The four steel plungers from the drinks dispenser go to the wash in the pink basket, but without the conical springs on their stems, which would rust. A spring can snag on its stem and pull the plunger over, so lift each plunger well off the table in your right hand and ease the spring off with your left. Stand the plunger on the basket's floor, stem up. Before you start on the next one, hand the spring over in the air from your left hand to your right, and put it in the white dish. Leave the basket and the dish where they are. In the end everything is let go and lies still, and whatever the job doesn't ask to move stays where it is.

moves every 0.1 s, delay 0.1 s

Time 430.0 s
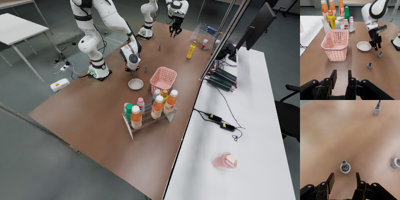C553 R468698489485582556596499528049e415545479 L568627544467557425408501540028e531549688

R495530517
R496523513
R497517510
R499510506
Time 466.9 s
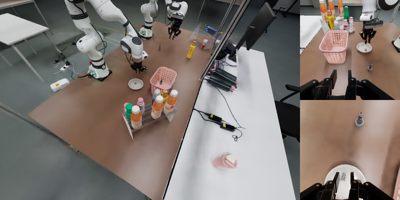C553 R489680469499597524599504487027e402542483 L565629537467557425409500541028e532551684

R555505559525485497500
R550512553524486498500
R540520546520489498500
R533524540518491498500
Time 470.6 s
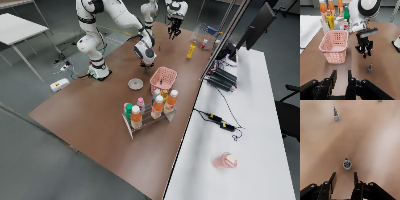C553 R506688497494582557600500510049e426550477 L565629537467557425409500541028e532551684

R501544524
R502545524
R503542521
R504539518
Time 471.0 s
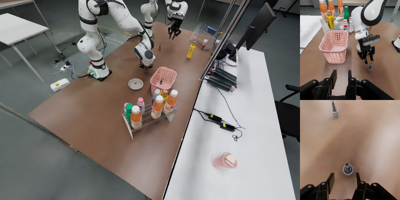C553 R505697503494583556600501510049e430552477 L565629537467557425409500541028e532551684

R505531514
R506525512
R507516508
R509511506
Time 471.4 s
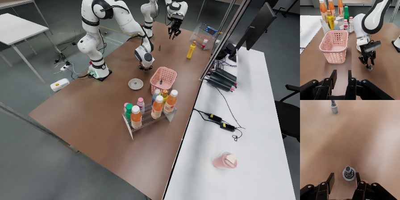C553 R504705507493583556599502510049e435556477 L565629537467557425409500541028e532551684

R509508504
R510507504
R509507504
R509507504
R508507503
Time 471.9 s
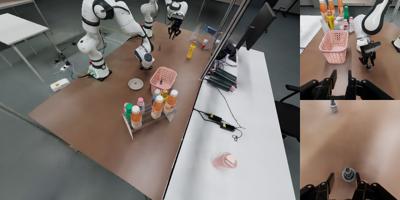C553 R504705507493583556599501510049e437556477 L565629537467557425409500541028e532551684

R506506502
R504504500
R502501499
hold
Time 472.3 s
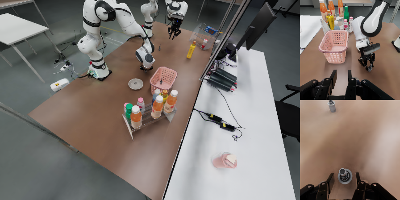C553 R506707508493582556599501511049e438558477 L565629537467557425409500541028e532551684

R499497499
R499497499
R498497500
R498497500
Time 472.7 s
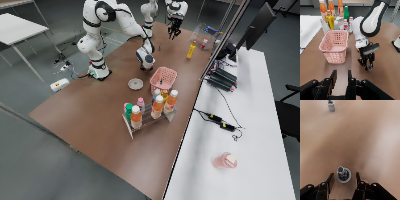C553 R507707508494582557599500511049e439558476 L565629537467557425409500541028e532551684

R498497500
R498497500
R498497500
R498497500
R498498500
R498498500
R497499500
R497499500
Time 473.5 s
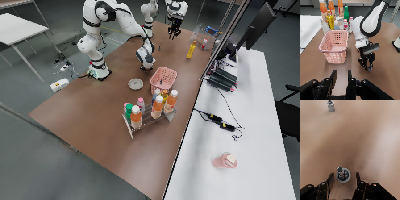C553 R507707508494582557599500511049e438558476 L565629537467557425409500541028e532551684

R496500501
R496500501
R497500500
hold
hold
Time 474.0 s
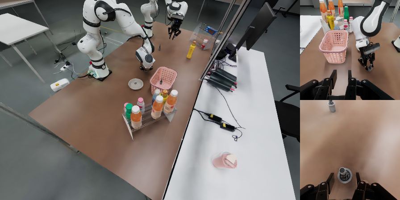C553 R506707508493582557599500511049e438558476 L565629537467557425409500541028e532551684

hold
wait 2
R500500500500500500460
R500500500500500500460
R500500500500500500460
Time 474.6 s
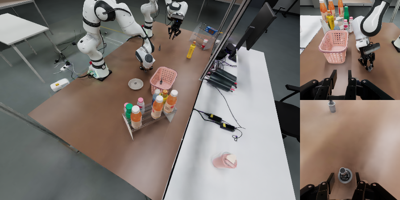C553 R506707508494582557599500511032e438558476 L565629537467557425409500541028e532551684

R500500500500500500468
R501500500500500500468
R501500500500500500468
hold
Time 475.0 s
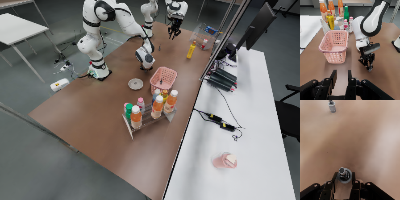C553 R506706508494582557599500511032e436556477 L565629537467557425409500541028e532551684

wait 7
R501482500500503500490
R501464500500506500490
R510437505500511500490
R517417509500515500490
R535415519500517499490
R549423529500518499490
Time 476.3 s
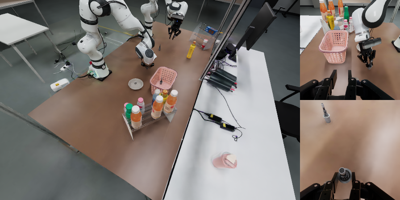C553 R511692509499582557600501501032e430552479 L565629537467557425409500541028e532551684

R563439538500518500490
R574452544501517500490
R582463543501517500490
R585469539501516500490
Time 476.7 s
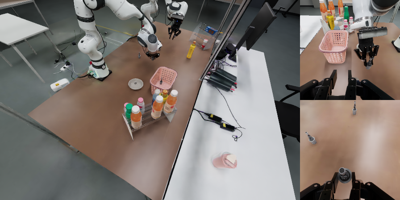C553 R529668521511582556598499482032e423548484 L565629537467557425409500541028e532551684

R582476534500515501490
R579480530500513501490
R572484526500512501490
R565487523500510500490
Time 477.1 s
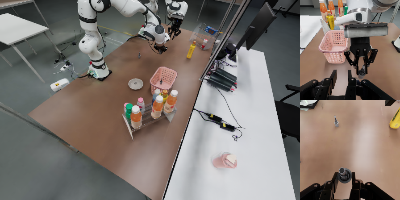C553 R548658532518582555595500469032e429551486 L565629537467557425409500541028e532551684

R556490518500509500490 L500512500
R549493514499508500490 L500524499
R540496510499506500490 L500534499499499501500
R533499507499505500490 L499540498
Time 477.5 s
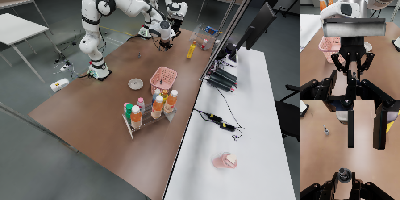C553 R559653537521582554593501463032e435554488 L566633537467558426408499540028e533552682

R525502504499504500490 L497537498
R519504501 L496532499
R516504501 L495524500
R517499502 L495522501
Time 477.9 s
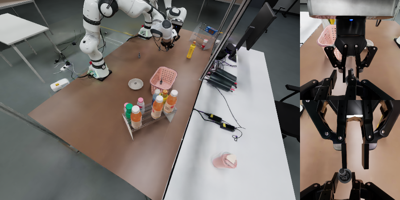C553 R561655537521582553592502461032e437556488 L566641536467557425408498539028e535554680

R517495503 L495517501
R517493504 L495515502
R516492505 L494514502
R514492505 L492514502
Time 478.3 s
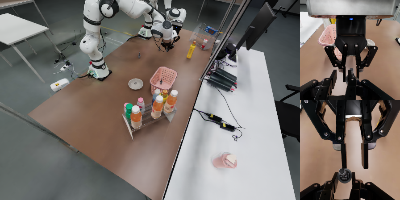C553 R563656537521583552592501460032e438557488 L567642536468557424407499538028e536555679

R511492505 L490514503
R509493504 L488515502
R508493503 L487515502499502501500
R508493503 L487515502499502501500
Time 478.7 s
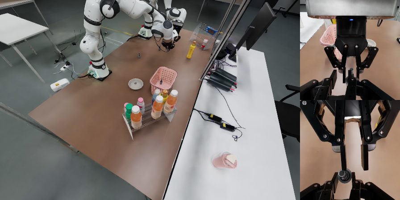C553 R564655537522583552592501460032e439557488 L568642536469557424407499537028e536555679

R507494502 L487516503499503501500
R506495501 L487517503499503501500
R502498501 L487516503499503501500
R497505500 L490510503
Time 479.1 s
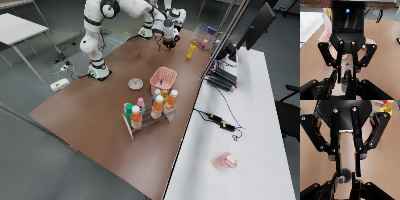C553 R567652538524582552591499459032e439558489 L566645536467557424408499539028e536555678

R494508501 L495504504
R495505501 L496500503
R495503501 L497497502
R495502501 L498496501
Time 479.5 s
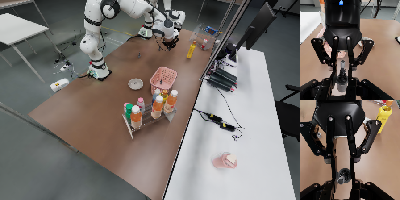C553 R567653538524582552591500459032e439558489 L565647537467557425408499539028e537556678

R495502501 L498496501
R495502501 L498496501
R495502501 L498496501
R496502501 L498495500
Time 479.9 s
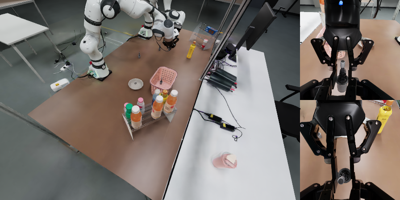C553 R566653538523582552591500459032e439558489 L565647537467556424408498539028e537556678

R496501500 L499495500
R497501500 L499495500
R497500500 L500495500
R498500500 L501495500
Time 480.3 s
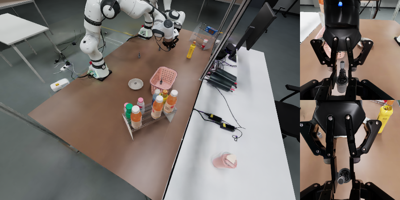C553 R566654538523582552591500459032e439558489 L564647537466556425408498540028e537556678

R498499500 L501495500
R498499500 L501495500
R498499500 L501496499499500499494
R498499500 L501498499499500499494
R498500499 L500500498500500499494
L500503498
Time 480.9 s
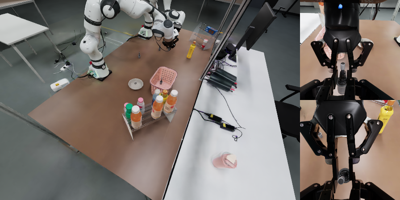C553 R566654538523582552591500459032e439558489 L564646537466556424408499540022e537556678

L500503498
L500503498
L501503498
L501503498
L501503498
L501503498
L501503498
L502503498
L502503498
L502503498
L502503499
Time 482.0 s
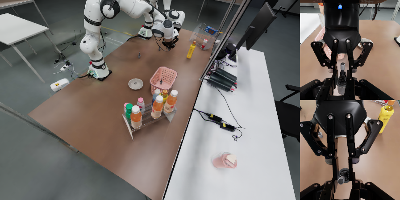C553 R565654538523582552591500459032e439558489 L564646536466556424408499540022e537556678

L502503499
L502503499
L502503499
L502503499
L502503499
L502503500
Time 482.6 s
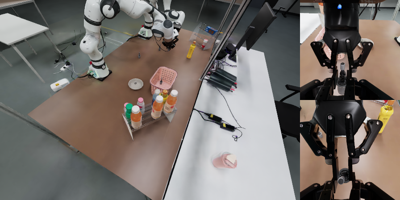C553 R565654538523582552591500459032e439558488 L564646536466556424408499540022e537556678

L502503500
L502502501
R500499502 L502502501
R500499502 L503501505
R500499502 L505500508
R500499502 L506500512
R500499502 L507499514
R500499502 L509500517
R499500502 L510500520
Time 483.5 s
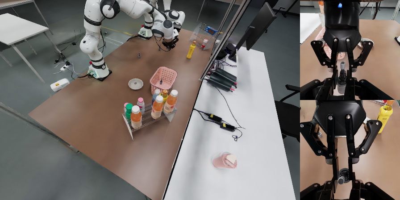C553 R566654537524582552591500459032e439558488 L565647536467556424408499540022e537556678

R499500502 L511500522
R499501501 L509498522
L508500520
R499502499 L509502520
